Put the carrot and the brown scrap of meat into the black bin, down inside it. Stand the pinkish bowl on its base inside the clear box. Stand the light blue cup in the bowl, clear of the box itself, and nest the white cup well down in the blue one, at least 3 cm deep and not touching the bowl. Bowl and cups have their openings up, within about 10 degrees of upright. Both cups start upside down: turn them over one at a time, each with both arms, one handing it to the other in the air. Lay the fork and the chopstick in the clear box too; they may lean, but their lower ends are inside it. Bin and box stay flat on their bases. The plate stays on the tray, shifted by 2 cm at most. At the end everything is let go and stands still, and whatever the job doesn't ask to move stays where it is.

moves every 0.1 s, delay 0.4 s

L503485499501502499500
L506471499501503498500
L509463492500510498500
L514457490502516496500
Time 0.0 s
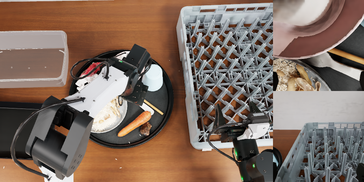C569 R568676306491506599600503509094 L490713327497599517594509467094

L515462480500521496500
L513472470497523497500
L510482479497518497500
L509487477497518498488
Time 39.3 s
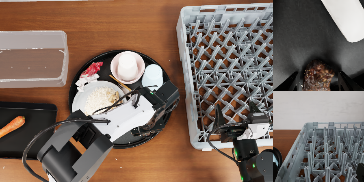C569 R568676306491506599600503509094 L507720298500600498598501519045

L500499500
L500498500
L500497500
L500496500
L500495501
L501495501
L501495501
L501495501501500499495
L501495501501500499495
L501495501501500499492
L501495501501500499492
L501495501501500499492
L501495501501500499492
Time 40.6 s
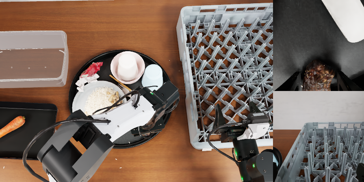C569 R568676306491506599600503509094 L507720298499600498598501519041

L501495501501500499492
L501495501501500499492
L501495502501500499495
L501496501501500499495
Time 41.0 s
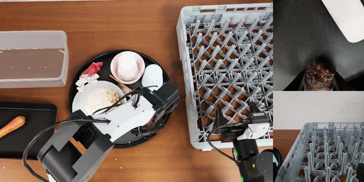C569 R568676306491506599600503509094 L507720298499600498598501519030

L501497501501500500506
L501498501
L504481505502500498500
L508463509504500496500
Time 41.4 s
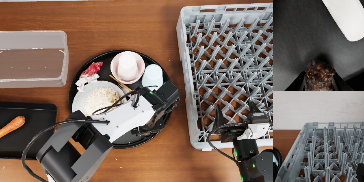C569 R568676306491506599600503509094 L507719298500600499598501519029

L511447511506500495500
L511439512506500494500
L493443507505499496500
L477448506504499497500
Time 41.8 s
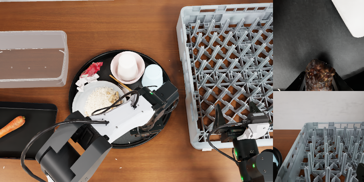C569 R568676306491506599600503509094 L506719297498600497598502519029

L467471502502500498500
L464490503501500499500
L461509496498501501500
L468515492496501503500
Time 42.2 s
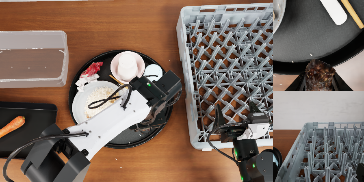C569 R568676306491506599600503509094 L505700297500600500598500518029

L467510494
L464504497
L457502498
L467501499501502499500
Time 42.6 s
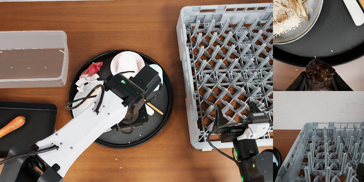C569 R568676306491506599600503509094 L492695296500600500598500520029

L467503498
L464504496
L458505496
L470504497
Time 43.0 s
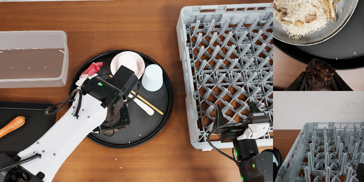C569 R568676306491506599600503509094 L480696294500600499598500521029

L469505496499503500500
L465506495499503500500
L458506495
L471505496499503500500
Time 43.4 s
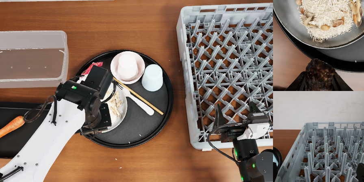C569 R568676306491506599600503509094 L468696294500600500598500521029

L471504496499504500500
L466505495498504499500
L459505494499503499500
L471505495499504499500
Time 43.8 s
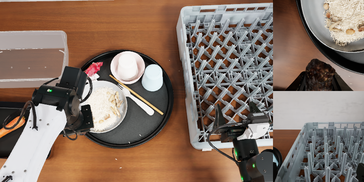C569 R568676306491506599600503509094 L456696293500600500598500522029

L471504494499505499500
L466504494499504499500
L459504494499503499500
L472504496499504499500
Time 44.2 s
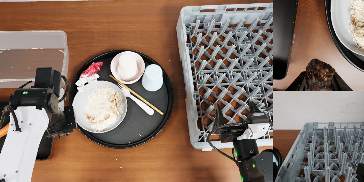C569 R568676306491506599600503509094 L445697292500600500597500522029

L471506498499505499500
L466507499499504499500
L457508499500503499500
L469505502500504499500
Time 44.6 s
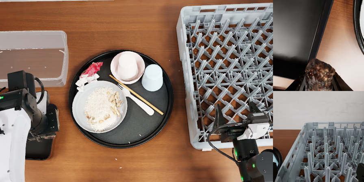C569 R568676306491506599600503509094 L433697290500600500597500522029

L477515505501504500500
L482526507502503500500
L485534502
L493532494496501497500
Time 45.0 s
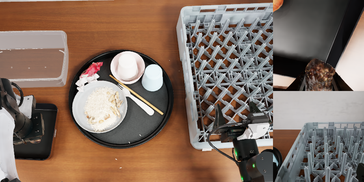C569 R568676306491506599600503509094 L423699287501600498598499522029

L497528494497501497500
L498526497
L500525496497500498500
L501523495497499497500
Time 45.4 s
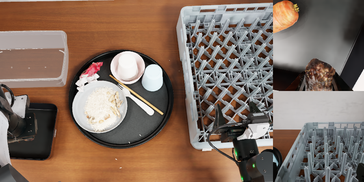C569 R568676306491506599600503509094 L417704290499600502598501519029

L501519496497499498500
L501517496498499498500
L501516496498499498500
L501517496498499498500
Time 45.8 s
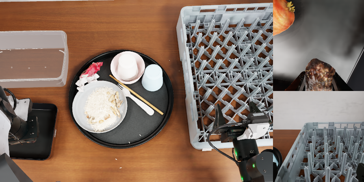C569 R568676306491506599600503509094 L416712290499600501598500518029

L501517496497499498500
L501515495497499498500
L501512496498499498500
L501510496
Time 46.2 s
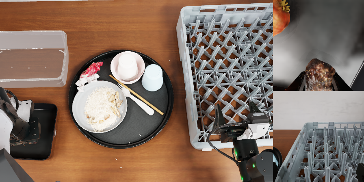C569 R568676306491506599600503509094 L416715290499600501598500518029

L500509496498499498523
L500508496498499498523
L500508496498499498513
L500508497498499498500
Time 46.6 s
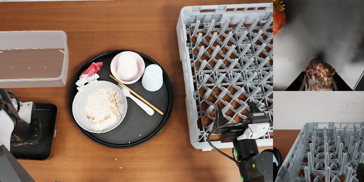C569 R568676306491506599600503509094 L416717290500600501598500518029

L500508496498498498500
L500507496498498498500
L500507497498498498500
L500507497
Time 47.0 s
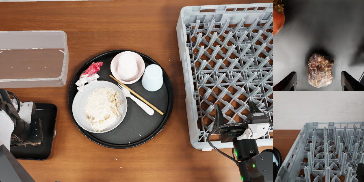C569 R568676306491506599600503509094 L416717290500600501599500517051

L500507497
L500507497
L500507497
L500506497
L500503499
L500502499
L501502499
L501502499
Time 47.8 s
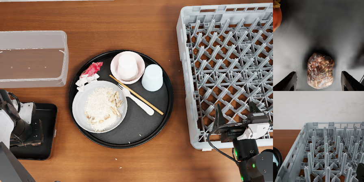C569 R568676306491506599600503509094 L416718289501600499598499518051

L501502499
L501502499
L501502499
hold
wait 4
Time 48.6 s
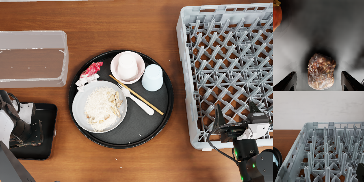C569 R568676306491506599600503509094 L416719289501600499598499518051

L497482505502500501500
L494465510504500503500
L494443513507496504500
L494427518510492507500
L509439519510490506500
L522456519509489506500
L531470516506489504500
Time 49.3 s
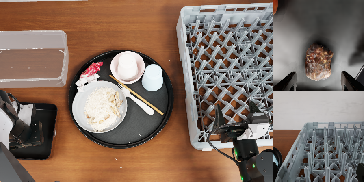C569 R568676306491506599600503509094 L417715287503600496598498519051

L534481513505488503495
L535488512504488503495
L538495509503488502500
L529498503501490501500
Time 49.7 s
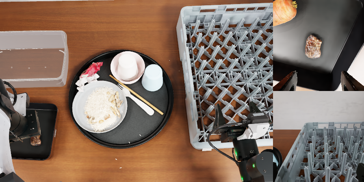C569 R568676306491506599600503509094 L421700290499600502596500527051

L529499502501489502500
L533497506501490502500
L539496508502490503500
L526496506502490503500
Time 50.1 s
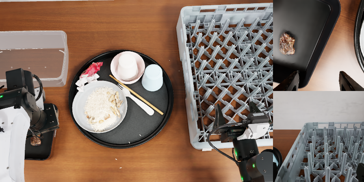C569 R568676306491506599600503509094 L434698294499600504594499534047

L525496507502489503495
L529497509502489504495
L538497511503490504500
L525494512504491503500
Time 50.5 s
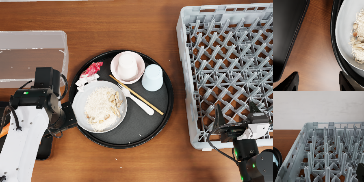C569 R568676306491506599600503509094 L446698295499600504592499540047

L525491515506490503500
L530490518506490503500
L540490519506491503500
L527491516506491503500
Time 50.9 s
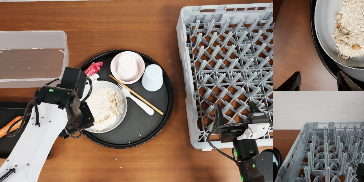C569 R568676306491506599600503509094 L457700295498600501589502546042

L528491516506491503495
L532491517506490503495
L541491519506491503500
L528491515506492503500
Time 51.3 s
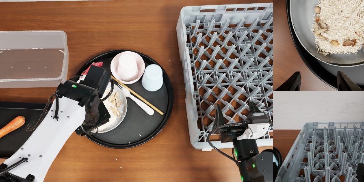C569 R568676306491506599600503509094 L468700297496600502586502552042

L529491514506491503495
L533491515506491503495
L542491517506491503500
L529492512505493503500
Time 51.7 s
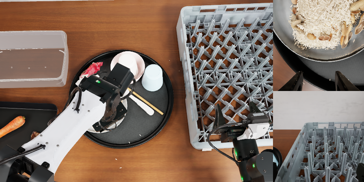C569 R568676306491506599600503509094 L478700300494600503582503558038

L529492512506492502500
L533491513506492503500
L542492515506492503500
L531493512505494502500
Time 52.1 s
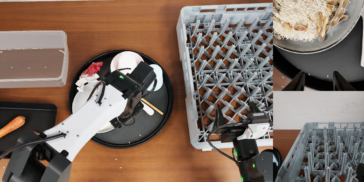C569 R568676306491506599600503509094 L490700303493600505577503564033

L530493512506493502495
L534492513506493502495
L543493514506493502500
L531495510505494502500
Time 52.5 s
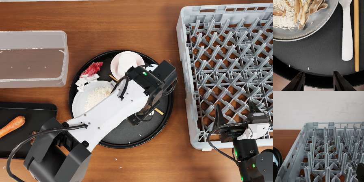C569 R568676306491506599600503509094 L501700305491599506572503569033

L525502510505494502500
L521506511505495502500
L522509510505496502500
L519508508505497502500
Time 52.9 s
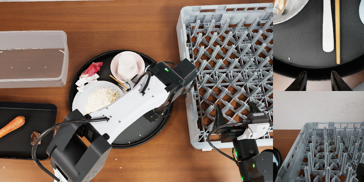C569 R568676306491506599600503509094 L512700308490599506567502574029

L516503508505498501500
L511501508505499501500
L508502507505500501500
L507503506505501501500
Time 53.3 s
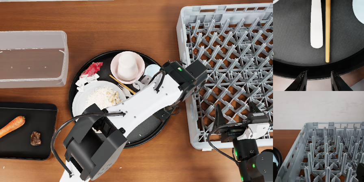C569 R568676306491506599600503509094 L517704310487599506563503578029

L505504505504502501500
L503506503503502502500
L501509501502502503500
L499510500502502504500
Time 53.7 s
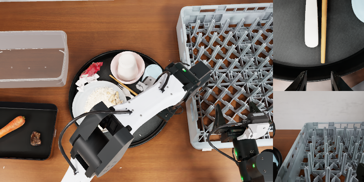C569 R568676306491506599600503509094 L519707311487599507561502580029

L498507499502502504500
L498504499502502504500
L499502500502502503500
L499501500502502503500
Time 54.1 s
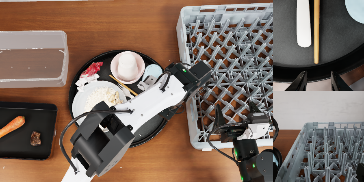C569 R568676306491506599600503509094 L521708312489599509560500580029

L499501500502502503500
L499502500502502503500
L499501500502502503500
L499501500502502503500
L499501499502502504500
L499501499502502504500
L498504500501502504500
L498507500501503503500
